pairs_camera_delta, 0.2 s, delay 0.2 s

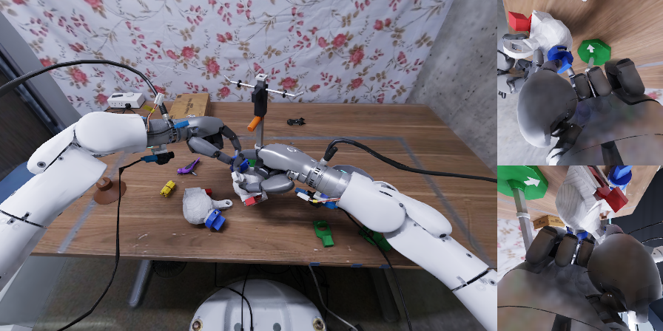R -21 31 496, -77 42 48, 30 90 -31, 21, tips -38 -146 234, -38 -176 234, -13 -138 139, 5 -143 129, 24 -148 124. L -31 -16 536, 62 71 35, 18 -56 81, 10, tips -51 158 221, -51 176 222, -25 148 130, -6 152 122, 12 163 111. Camera 538, -1 -69 -73

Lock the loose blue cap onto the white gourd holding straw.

R: position x=+8 y=-6 z=+1 rotation rx=-3.8 ry=-7.2 rz=-2.7 grip=-21 thumb thumb_x=+0 thumb_y=+0 thumb_z=+0 index index_x=+0 index_y=+0 index_z=+0 | L: position x=-5 y=+0 z=+4 rotation rx=+6.8 ry=+13.1 rz=+4.1 grip=-10 thumb thumb_x=+0 thumb_y=+0 thumb_z=+0
